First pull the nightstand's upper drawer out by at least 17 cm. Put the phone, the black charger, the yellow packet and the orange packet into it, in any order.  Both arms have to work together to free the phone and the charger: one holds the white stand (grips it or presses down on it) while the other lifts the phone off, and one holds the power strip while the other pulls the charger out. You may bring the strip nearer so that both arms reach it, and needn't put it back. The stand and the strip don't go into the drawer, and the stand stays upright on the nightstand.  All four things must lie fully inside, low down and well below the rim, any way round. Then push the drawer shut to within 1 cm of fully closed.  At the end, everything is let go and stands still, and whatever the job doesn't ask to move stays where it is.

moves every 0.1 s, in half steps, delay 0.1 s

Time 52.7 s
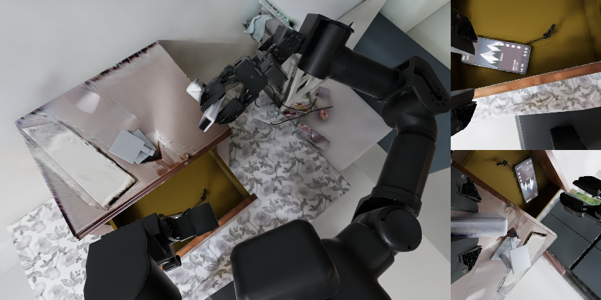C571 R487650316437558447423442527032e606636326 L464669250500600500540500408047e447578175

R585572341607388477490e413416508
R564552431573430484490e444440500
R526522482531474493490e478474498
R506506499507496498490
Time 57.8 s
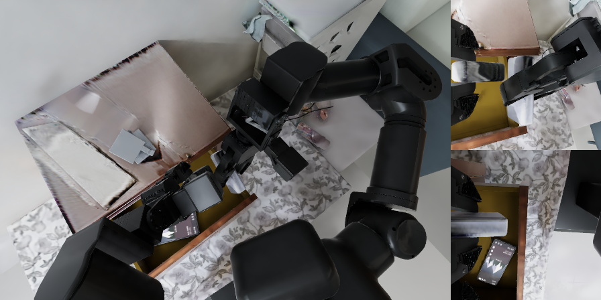C571 R500661287480593469428465440032e591623328 L479649284524583550550534420027e442583174

L495490494
L500496497
hold
hold
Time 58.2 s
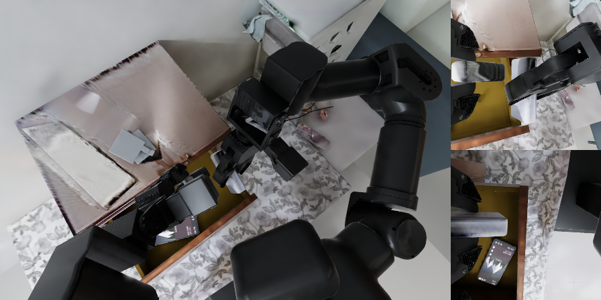C571 R500661287480593469428465440032e592624328 L478648283524583551550535420027e442584172

hold
R507516513486506495490e513516503
R533560546455522486490e550552501
R567612583422542477490e592588493
R598646599407558476490e615598475
R608644589418562479490e609582461
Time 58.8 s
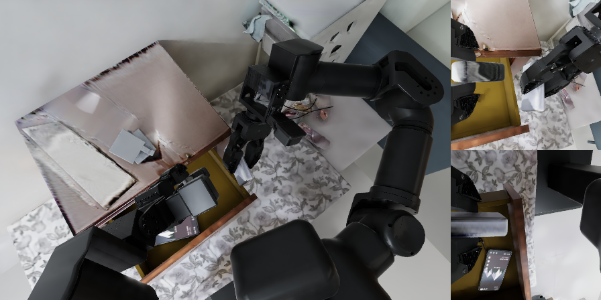C571 R512678300477572434414454480032e604635326 L479648283524583551550534420027e442584172

R586604559445546486490e574550466
R540548523478520493490e529520485
R508510503
hold
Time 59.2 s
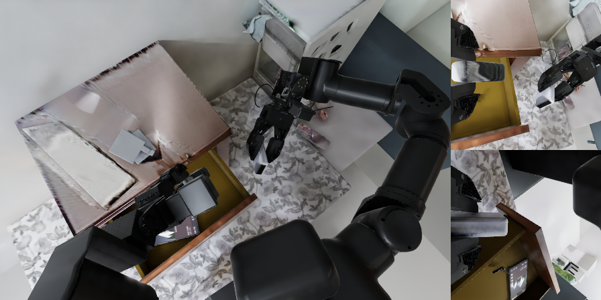C571 R523691308467557425409459509032e616643322 L479648283524583551550534420027e442584172

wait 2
R493514509497508498490e497504500
R474556540489530489490e492516504
R461622586482556474490e482534507
R474694629481578460490e477550507
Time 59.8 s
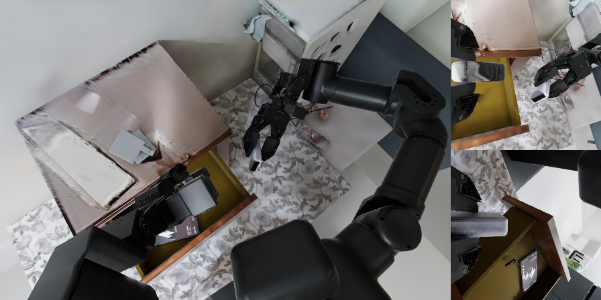C571 R518698314458555428410464525032e615646322 L479648283524583551550534420027e442584172

R513754657488592450490e476560502
R573794663497594442490e480566497
R569684591499552462490e488542496
R600676580505544461490e489542494
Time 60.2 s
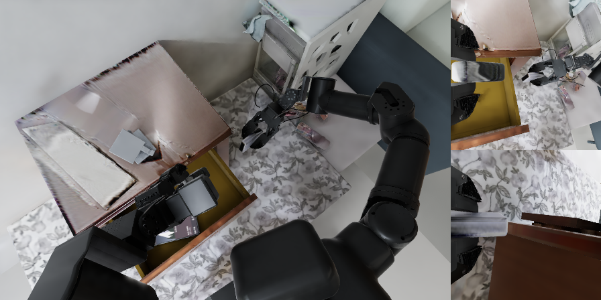C571 R522746343442568455434493575032e611656323 L479648283524583551550534420027e442584172

R632700605517556455490e486550492
R678706587518552448490e494550485
R630626545510528465490e496534489
R546546516504510488490e495516496
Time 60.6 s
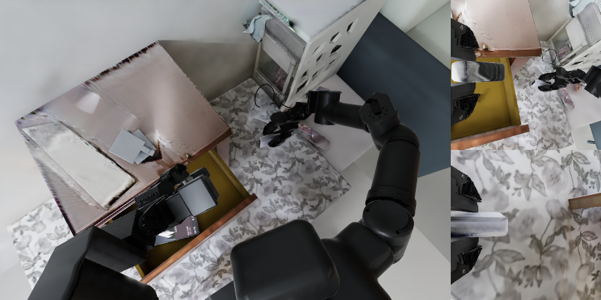C571 R548781360454587481462500592032e609664321 L479648283524583551550534420027e442584172

R506508505
hold
hold
hold
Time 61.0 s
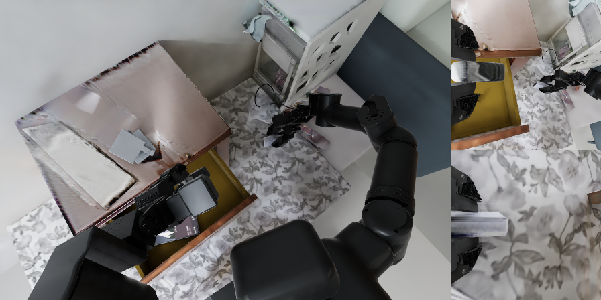C571 R551785362456588483464500593032e608666321 L479648283524583551550534420027e441584171

L490506500500496500490e499504494
L464522495502486497490e492516478
L434548484506474492490e480532457
L422570470506466489490e473550444
L431584462504466485490e470560441
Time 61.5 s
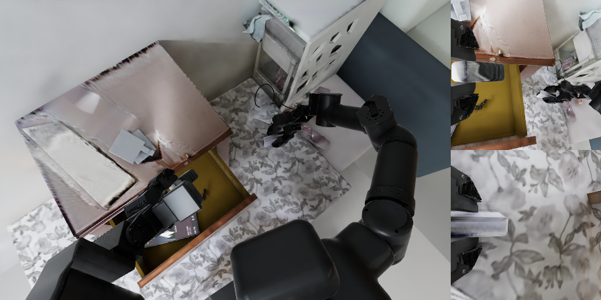C571 R551785362456588483464500593032e608666321 L470654281520580557560535429027e439588166

L450590456503470482490e472566445
L473586459503474482490e474566452
L494570465501480486490e479556466
L503544477500490490490e488536480
